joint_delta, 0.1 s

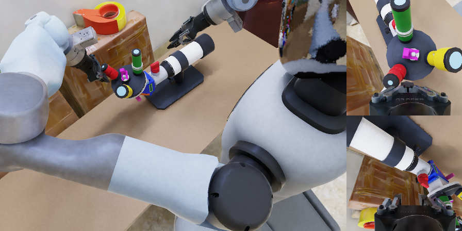R joints -98 -33 52 123 -65 12 -8, 487 -149 714, 54 44 -71, -56 83 9, 37. L joints 130 59 -84 -74 -43 -4 61, 555 91 662, -4 -36 -93, -87 47 -15, 0. Camera -15 357 1415, 36 -37 -86, -72 -70 0

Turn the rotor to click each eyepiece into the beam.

R500500500500500500500499 L501518491517490504505500
